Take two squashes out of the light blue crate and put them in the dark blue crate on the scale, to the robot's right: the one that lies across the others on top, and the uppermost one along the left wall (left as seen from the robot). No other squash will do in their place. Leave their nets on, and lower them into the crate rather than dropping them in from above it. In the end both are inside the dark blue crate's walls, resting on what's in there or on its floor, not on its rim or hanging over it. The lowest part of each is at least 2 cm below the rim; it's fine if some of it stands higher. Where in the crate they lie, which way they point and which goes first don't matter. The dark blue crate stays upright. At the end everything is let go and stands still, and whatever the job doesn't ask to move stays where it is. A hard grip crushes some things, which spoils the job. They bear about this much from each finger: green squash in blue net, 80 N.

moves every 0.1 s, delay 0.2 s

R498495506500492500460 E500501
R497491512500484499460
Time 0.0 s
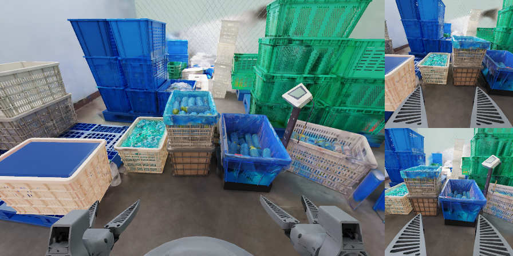C531 R570611331501535594600500499119e544565171 L439615330501538593600499499118e438558168 E500530

R494486517501482499473
R493485518501482499500e549543525
R494487517501481499500e556539530
R493488517501481499500
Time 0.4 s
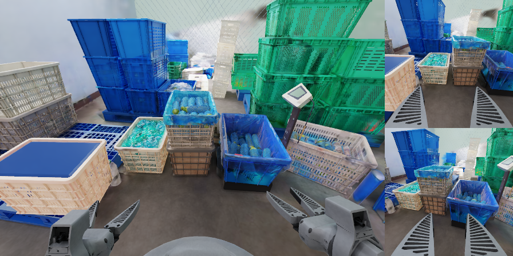C531 R569608335482535592598499519073e555577177 L439615330501538593600499499118e438558168 E500530

R494488518501481499500
R495488518501481499500
R497488518501481499500
R497488518501481498500
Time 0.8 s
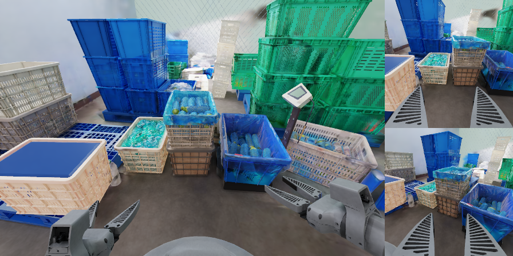C531 R567605341459536584589498545072e577589190 L439615329501538593600499499118e438558168 E500530

R498488518501482498500
R498487518501482499500
R499487519502481499500
R498488519502481498500
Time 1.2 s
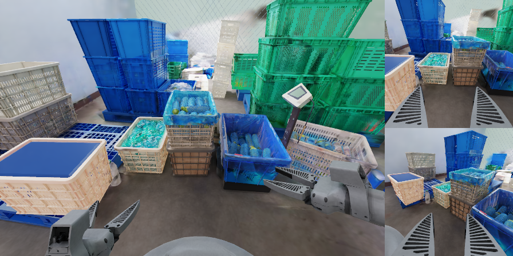C531 R565602347438536570574497567072e597593209 L439615329501538593600499499118e438558168 E500530

R499488519502481498500
R498487519501481499500e538472552
R500486522502484496500e536464548
R503489523503487491500
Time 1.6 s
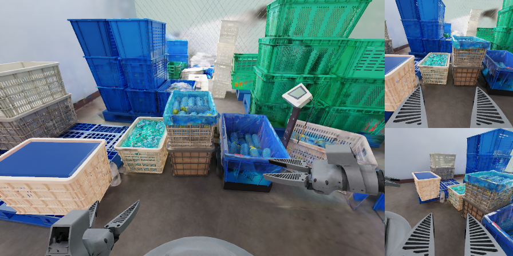C531 R564599353422536550553497585072e611588230 L439615329501538593600499499118e438558168 E500530

R502487526503492487500
R502484531504496483500e522459532
R501489532504498481500e520456529
R501490531504498481500
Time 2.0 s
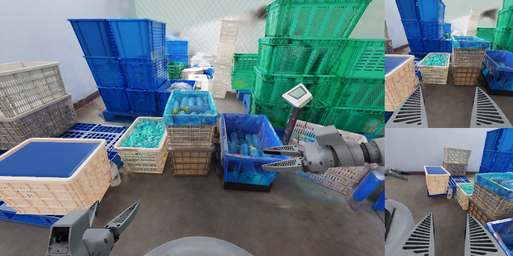C531 R564596362420546538538489592072e622576247 L439615329501538593600499499118e438558168 E500530

R501489531505498481500
R503486533506498481500
R504484533506498482500e496490539
R505477534507499485500e490503539
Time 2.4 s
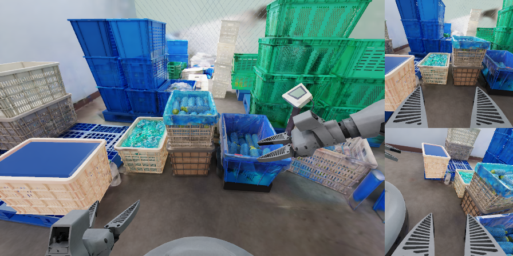C531 R563598372433565537530479593072e628561258 L439615329501538593600499499118e438558168 E500530

R495477527506498491500
R497484516504499495500
R498489512503499495500
R500498511501499494500
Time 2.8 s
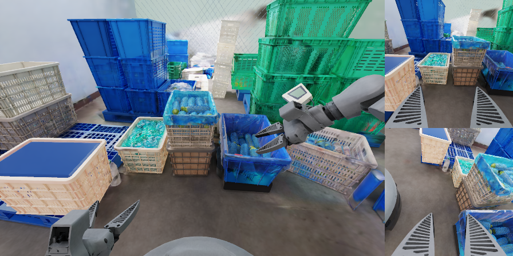C531 R565594382446574539523468592072e626559271 L439615329501538593600499499118e438558168 E500530

R499494511502499495500
R500493510502500496500
R500497508501500496500
R499497507501500496500
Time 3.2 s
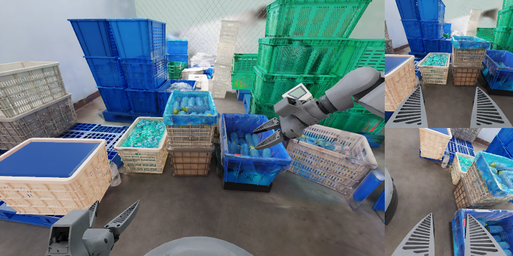C531 R565594386451578540520465592072e624559276 L439615329501538593600499499118e438558168 E500530

R499497507501500496500e501491506
R500497506501499497500e501489505
R502491507
R500495504
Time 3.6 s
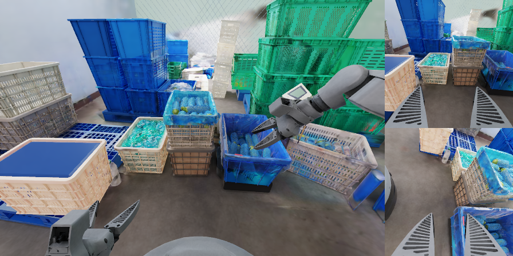C531 R565595388456580540517464592072e623558279 L439615329501538593600499499118e438558168 E500530

hold
hold
hold
hold
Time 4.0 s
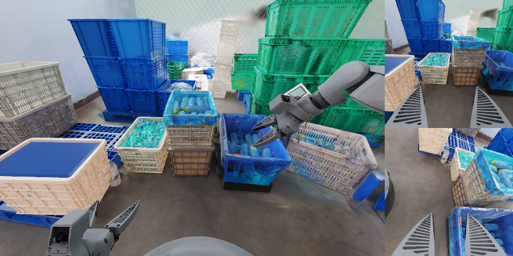C531 R565593390456580541517463591072e623557280 L439615329501538593600499499118e438558168 E500530

B505501501
B510502501
B515503501
B518504502
B520505502
B520506502
B521506502
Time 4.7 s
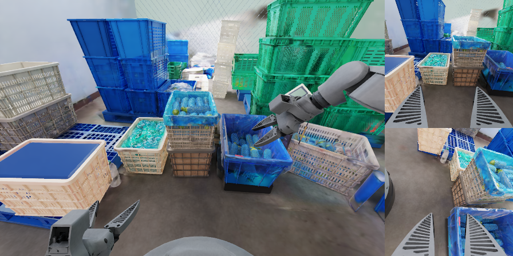C531 R567594388456580541516463591072e625558279 L442616328501538593600499500118e440560166 E500530

B521506502
B521506502
B521506502
B521506502
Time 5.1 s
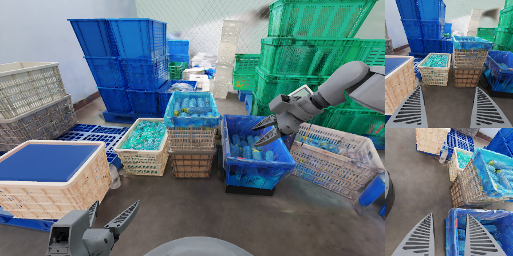C531 R566592387456580540516463591072e625556277 L441614326501538593600499500118e440557164 E500530

B521506502
B521506501
B521506502
B521505502
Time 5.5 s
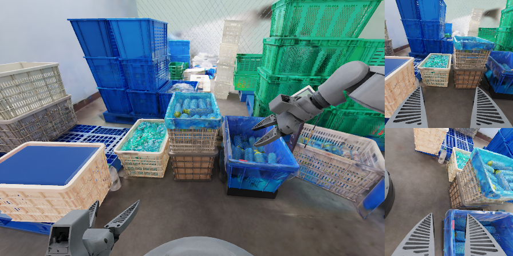C531 R567592388456580540516463591072e626556279 L442614327501538593600499500118e441557165 E500530

B521505502
B521505502
B521506502
B521506502
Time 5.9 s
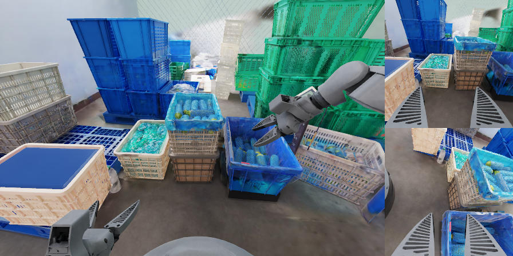C530 R566592389455580540515463592072e626555280 L442614327500538593600499501118e443557165 E500530

B521506502
B521506502
B521506501
B521506501
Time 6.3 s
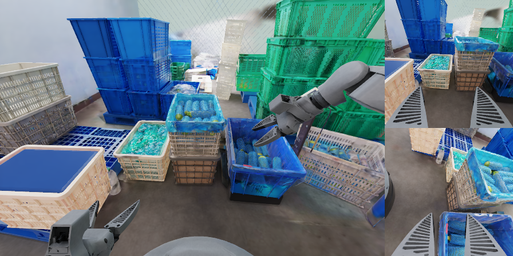C531 R566593388455580540516463591072e625557278 L441615326500538593600499500118e441558164 E500530

B521506502
B521506502
B521506502
B521506502
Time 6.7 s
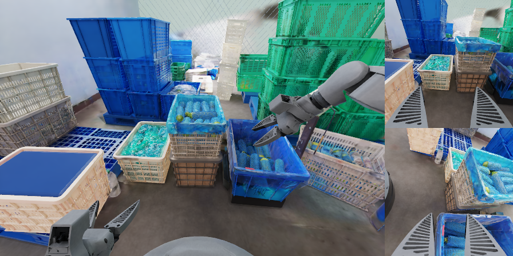C530 R565593388456580540516463591072e624556279 L440615327501538593600499500118e440558165 E500530

B521506502
B521506502
B521506502
B521505502
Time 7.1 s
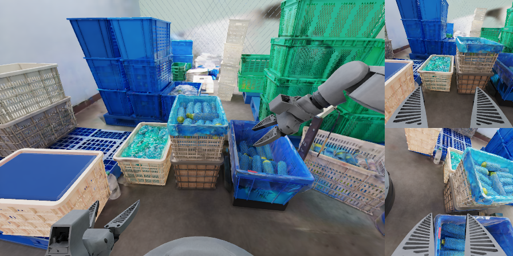C531 R565589390456580541517463591072e623553280 L440611329501538593600499500118e438555167 E500530

B521505502
B521505502
B521506501
B521506501
